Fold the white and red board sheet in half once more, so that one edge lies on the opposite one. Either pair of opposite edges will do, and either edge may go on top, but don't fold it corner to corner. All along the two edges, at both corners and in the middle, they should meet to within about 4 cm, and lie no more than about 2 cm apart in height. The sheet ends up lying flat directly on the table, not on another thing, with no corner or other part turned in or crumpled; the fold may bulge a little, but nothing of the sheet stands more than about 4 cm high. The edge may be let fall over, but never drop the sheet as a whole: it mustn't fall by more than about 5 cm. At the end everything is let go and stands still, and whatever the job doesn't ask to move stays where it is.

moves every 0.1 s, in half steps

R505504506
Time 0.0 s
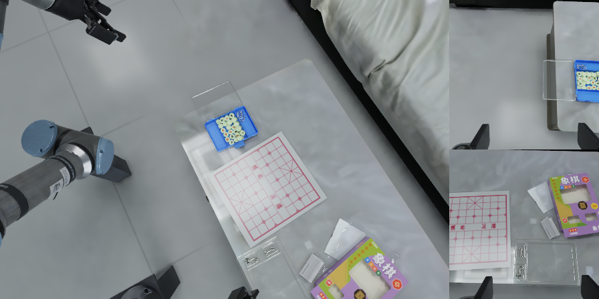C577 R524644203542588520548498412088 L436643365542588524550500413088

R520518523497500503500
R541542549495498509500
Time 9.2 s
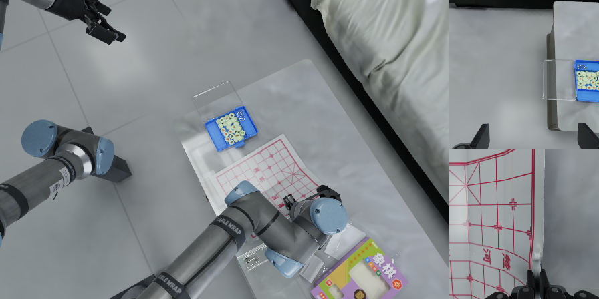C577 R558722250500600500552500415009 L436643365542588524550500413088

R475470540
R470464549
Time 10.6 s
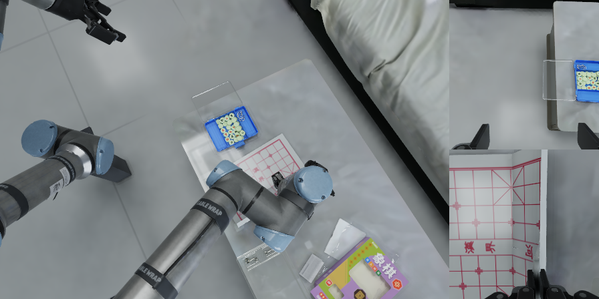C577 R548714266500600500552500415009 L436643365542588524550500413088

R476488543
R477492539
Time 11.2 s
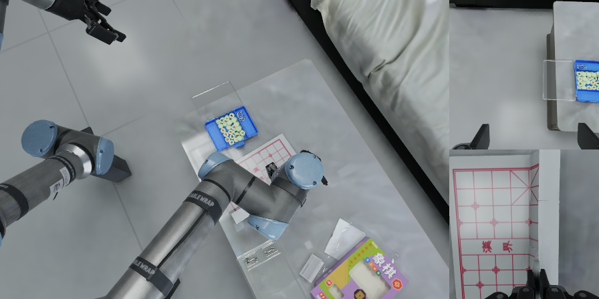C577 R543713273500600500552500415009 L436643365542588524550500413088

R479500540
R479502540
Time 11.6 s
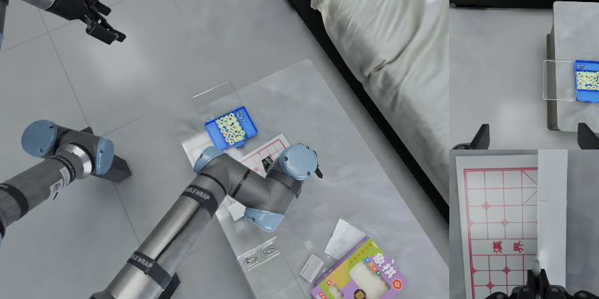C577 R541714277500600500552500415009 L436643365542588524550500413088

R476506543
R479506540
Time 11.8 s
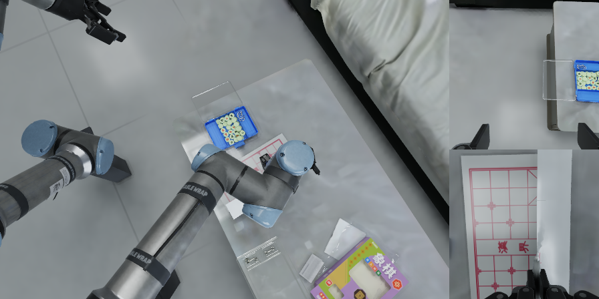C577 R539714280500600500552500415009 L436643365542588524550500413088

R479508540
R479512540
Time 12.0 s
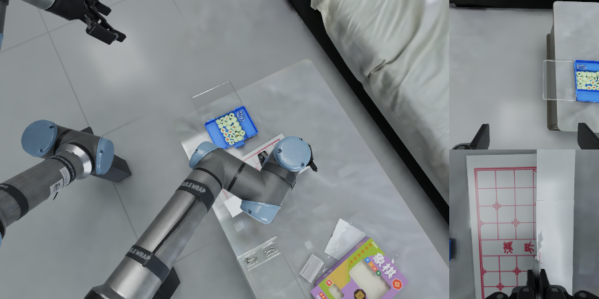C577 R538715282500600500552500415009 L436643365542588524550500413088

R478514541
R478516541
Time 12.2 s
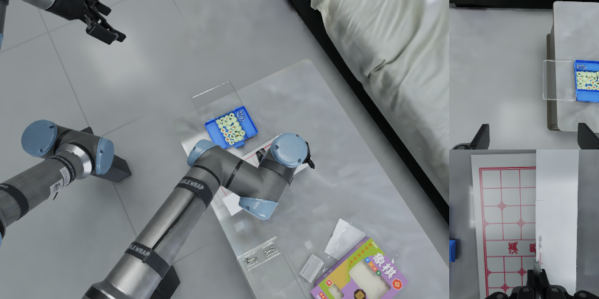C577 R537716284500600500552500415009 L436643365542588524550500413088

R480514538
R480516538
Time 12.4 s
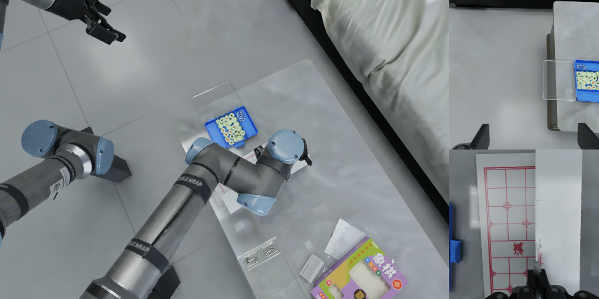C577 R535717286500600500552500415009 L436643365542588524550500413088

R480518538
R480520538
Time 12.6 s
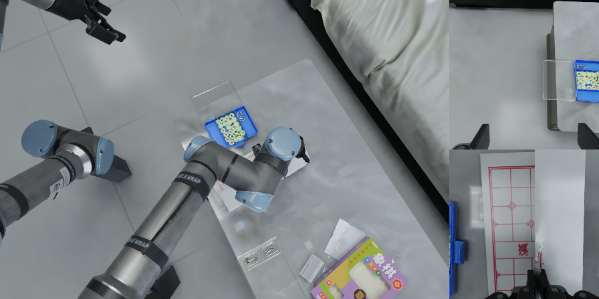C577 R534718288500600500552500415009 L436643365542588524550500413088

R479522540
R483520534
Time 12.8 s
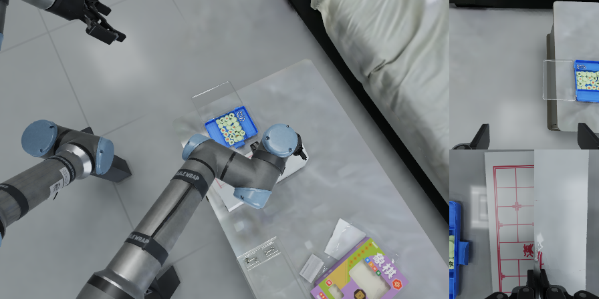C577 R533719290500600500552500415009 L436643365542588524550500413088

R483522534
R483524534
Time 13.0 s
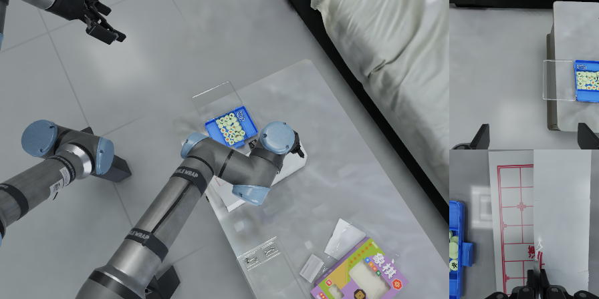C577 R532721292500600500552500415009 L436643365542588524550500413088

R483528534
R481530534
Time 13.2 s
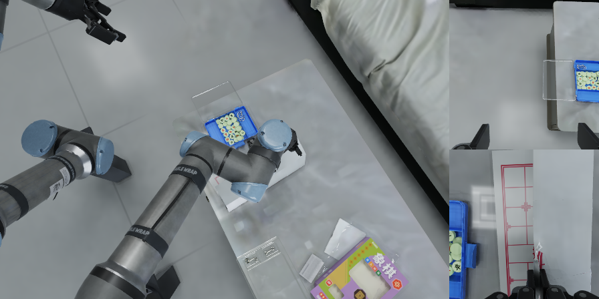C577 R531722294500600500552500415009 L436643365542588524550500413088

R484526531
R484528531
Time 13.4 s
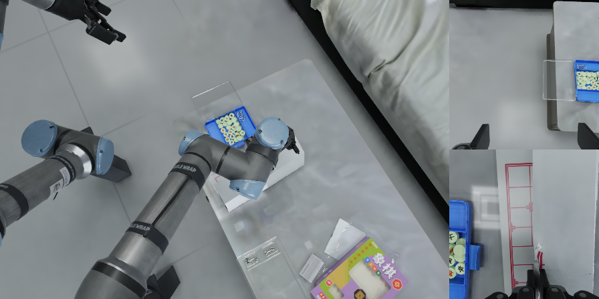C577 R530724296500600500552500415009 L436643365542588524550500413088

R485532529
R485534529
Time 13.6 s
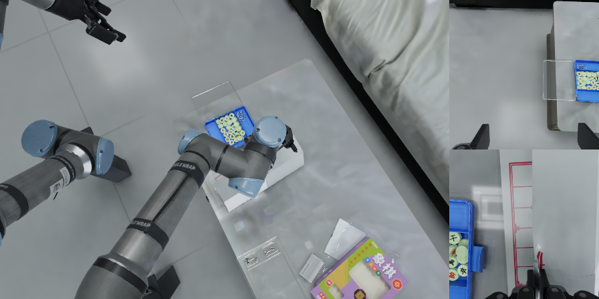C577 R529726298500600500552500415009 L436643365542588524550500413088

R485536529
R486534525
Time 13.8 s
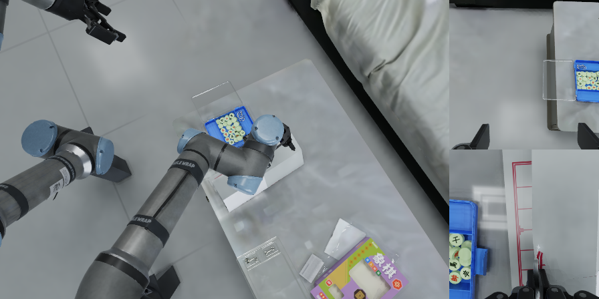C577 R528728299500600500552500415009 L436643365542588524550500413088

R487534521
R488534519
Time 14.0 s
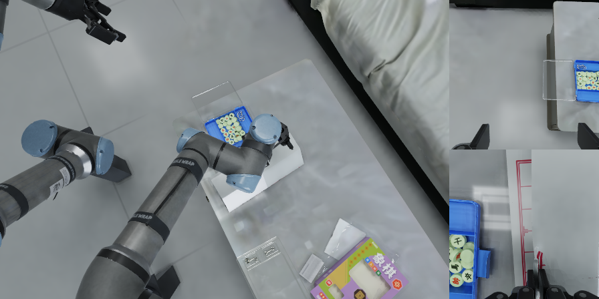C577 R527730301500600500552500415009 L436643365542588524550500413088

R490534518
R491534516
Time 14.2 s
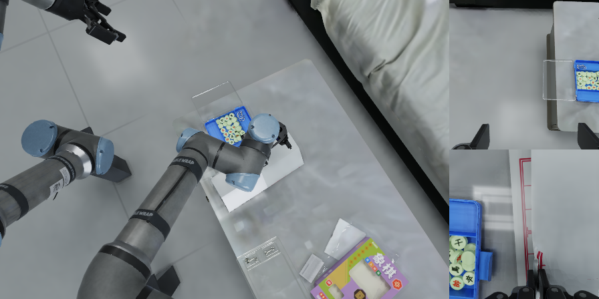C577 R527732301500600500552500415009 L436643365542588524550500413088

R491532514
R491530514
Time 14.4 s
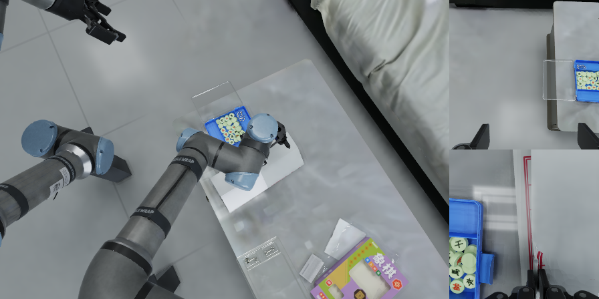C577 R526734302500600500552500415009 L436643365542588524550500413088

R494526513
R494524511
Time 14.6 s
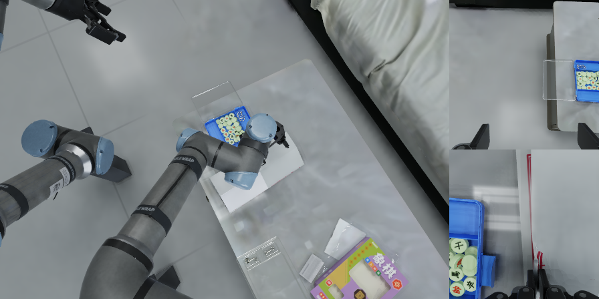C577 R526736303501600500552500415009 L436643365542588524550500413088

R495522509
R496520507
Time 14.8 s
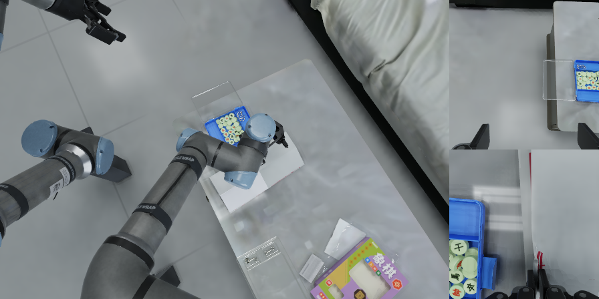C577 R525737303501600500552500415009 L436643365542588524550500413088

R496518505
R498516506
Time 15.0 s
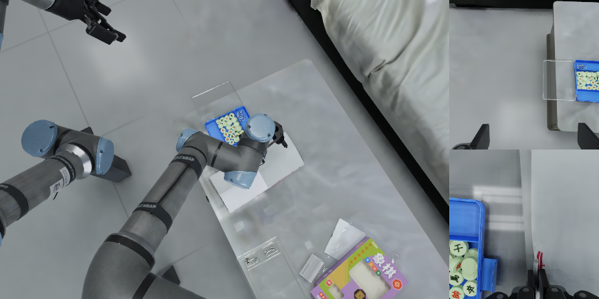C577 R525738304501600500552500415009 L436643365542588524550500413088

R499516504
R499514504
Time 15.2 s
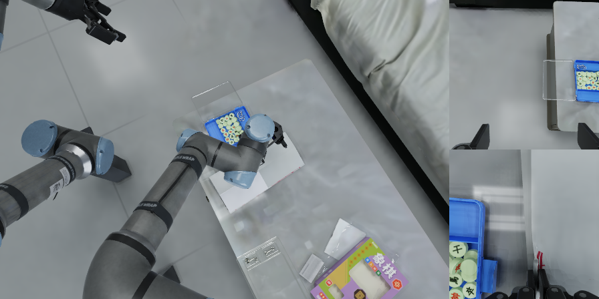C577 R525739304501600500552500415009 L436643365542588524550500413088

R499512504
R497512503
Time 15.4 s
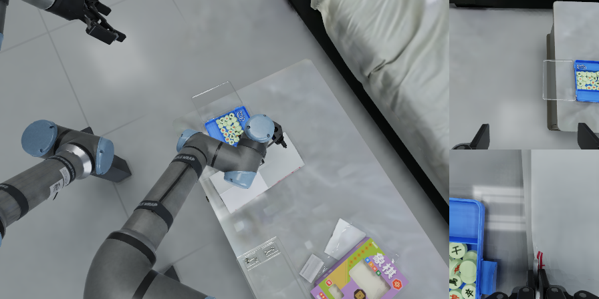C577 R525740304501600500552500415009 L436643365542588524550500413088

R497510503
R497510503
